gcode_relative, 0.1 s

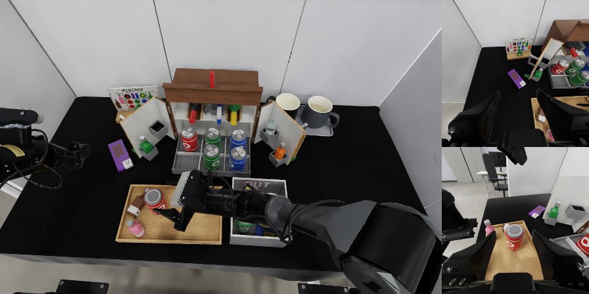R 237 93 112, 21 92 -34, 97 -22 0, 70. L 297 298 225, 69 -2 -73, -3 -100 0, 71. Camera 21 -49 638, 57 1 -82, 2 -100 0

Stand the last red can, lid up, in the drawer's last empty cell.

T1 G91 G1 X1.9 Y7.6 Z-8.1 A0.0 B0.0 C0.0 S70.4
T2 G91 G1 X0.0 Y0.0 Z0.0 A0.0 B0.0 C0.0 S72.3
